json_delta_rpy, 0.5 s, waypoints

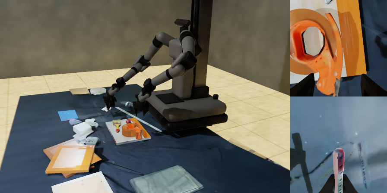R 501 -257 82, 19 -15 -97, 98 -1 19, 8. L 360 133 171, -4 -32 -95, -99 15 -1, 47. Camera 871 1637 880, -32 -88 -34, -94 34 0

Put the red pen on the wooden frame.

{"right": {"position": {"x": -0.1, "y": 0.0, "z": -0.1}, "grip": 0.03}, "left": {"position": {"x": -1.8, "y": 6.8, "z": 1.9}, "rotation": {"roll": -0.4, "pitch": 0.2, "yaw": -0.7}, "grip": 0.53}}
